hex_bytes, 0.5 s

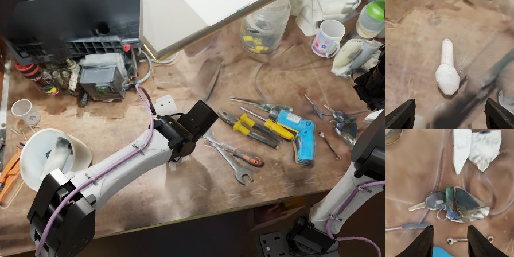R 502 715 440, 26 96 11, 38 0 -92, 30. L -66 735 364, -23 78 58, 91 -4 42, 62. Camera 857, 0 90 45, 100 0 0

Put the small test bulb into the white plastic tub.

800800800800800800A7B7F68048127FF80F8074EC
